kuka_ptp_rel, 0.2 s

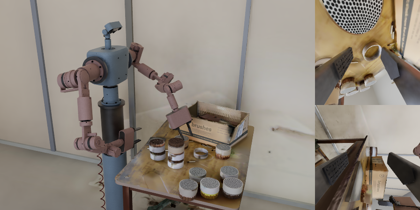R joints -76 69 4 -77 20 -26 -91, 181 42 50, 25 96 -10, 4 10 99, 81. L joints 20 110 139 45 -22 -91 0, 533 10 111, 41 2 -91, 68 66 32, 57. Camera 941 -1679 953, -32 88 -34, 94 34 0

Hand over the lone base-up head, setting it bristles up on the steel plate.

R: GRIP(82.0)
L: PTP_REL {A1 1.88, A2 0.02, A3 1.21, A4 -2.27, A5 0.53, A6 3.62, A7 0.02}
L: GRIP(56.2)
